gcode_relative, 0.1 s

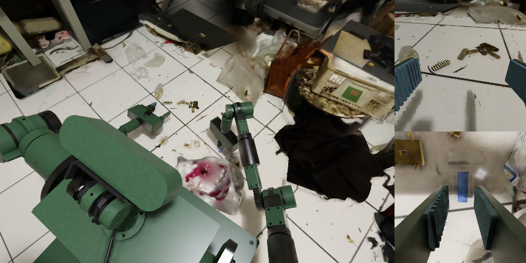R 483 46 32, -1 -1 -100, -34 -94 1, 26. L 464 395 92, 92 -1 -39, -1 -100 -2, 86. Camera 8 -137 974, 43 30 -85, 57 -82 0

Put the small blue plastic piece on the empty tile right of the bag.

T1 G91 G1 X-0.3 Y-0.5 Z-1.8 A0.0 B0.0 C0.0 S26.0
